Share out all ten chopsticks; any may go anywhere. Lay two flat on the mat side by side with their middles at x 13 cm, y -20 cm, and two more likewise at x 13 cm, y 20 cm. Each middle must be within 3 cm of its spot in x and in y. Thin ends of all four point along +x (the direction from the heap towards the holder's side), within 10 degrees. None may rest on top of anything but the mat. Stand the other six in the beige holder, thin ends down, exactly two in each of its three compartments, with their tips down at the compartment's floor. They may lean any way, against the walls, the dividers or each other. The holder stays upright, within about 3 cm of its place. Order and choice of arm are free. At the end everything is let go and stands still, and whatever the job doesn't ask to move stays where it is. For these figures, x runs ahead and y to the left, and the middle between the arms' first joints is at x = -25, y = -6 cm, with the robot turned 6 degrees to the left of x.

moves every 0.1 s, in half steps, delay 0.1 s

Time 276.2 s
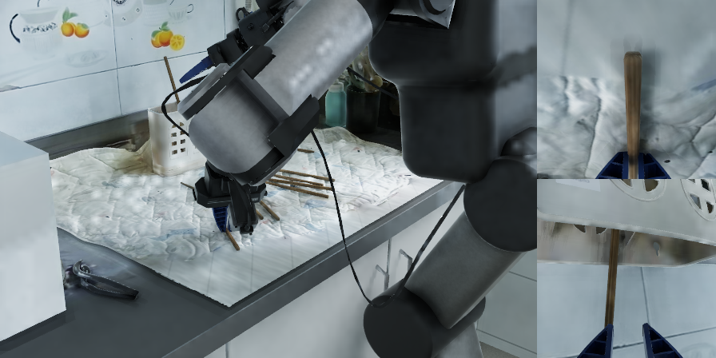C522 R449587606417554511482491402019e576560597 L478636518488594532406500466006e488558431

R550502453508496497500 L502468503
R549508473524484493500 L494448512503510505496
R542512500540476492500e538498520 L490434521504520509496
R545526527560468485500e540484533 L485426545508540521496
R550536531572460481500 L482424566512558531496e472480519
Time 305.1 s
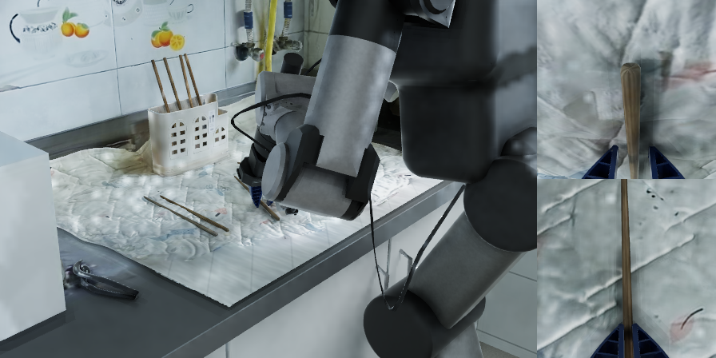C522 R513635587449582527547500588005e595553610 L493635548482588543408500461020e513586454

R500470500 L498502501500500500480
R492446503497508507496 L498500501500500500492
R487434506494516512496e515490507
R475424513480532524496e527500503 L497484499
R468422517470548533496 L497470499
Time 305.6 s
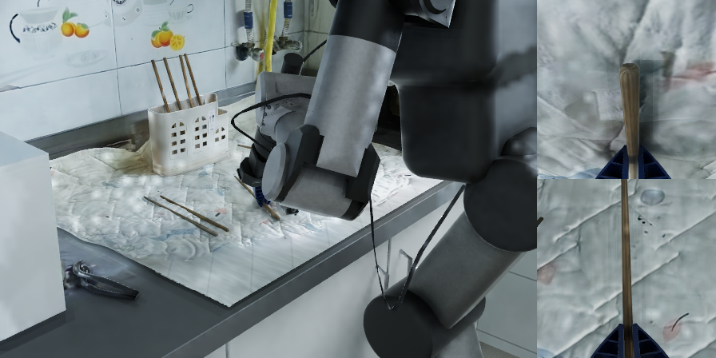C522 R511624588447580528555507583005e596551611 L493635548482589543408500461006e512585454

R464414525461558542496 L493448507502510506496
R458406524454562546496 L489436512504518512496
R456402528448560548496 L474426523504536527496
R455400526447558549496 L464426529505552538496
R456402528444556549496e522542472 L455418536503566549496e427464504
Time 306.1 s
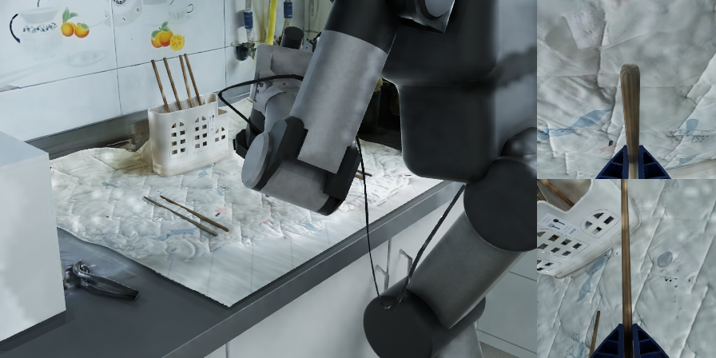C522 R501601594433568530574558533005e603555610 L490621551480585548403488480006e504582456

R457402525440554551496e514552464 L452414540501572558496e425454504
R458402527436552552496 L449406545502568562496
R455402526434546553496 L449408543500568566496
R455402526432542552496 L452408543497566570496
R456406528428542550496 L449408543496562571496
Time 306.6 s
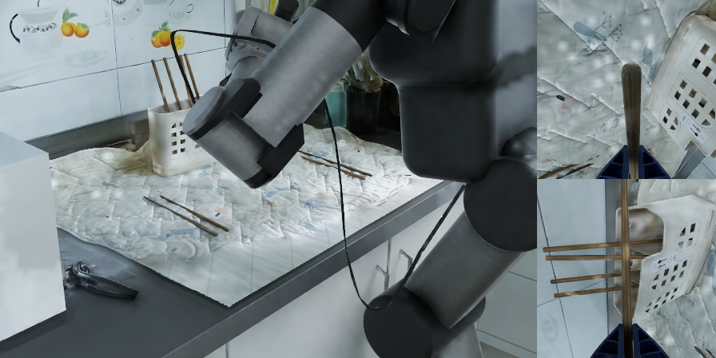C522 R490576601420551530539584461005e605565601 L478599561471572563430439537006e485569456

R456420531427538548496e460556432 L452408543492558573496
R454434529425534550496e458558422 L449410543492556576496e452432509
R459464528424530545496 L451410541491552579496e461434510
R461482525426526541496 L450410540490548580496
R470498521442520528496 L451412541488544584496
